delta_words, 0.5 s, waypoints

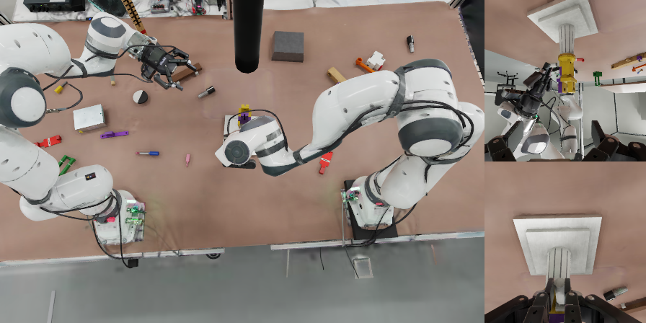R -7 999 410, 3 86 51, -100 1 4, 13. L -192 846 566, 84 32 -44, 46 1 89, 84. Camera 1164, 0 96 29, 100 0 0

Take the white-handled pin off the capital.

R left 1 near 20 tipaway 0 close 13 L right 0 open 1
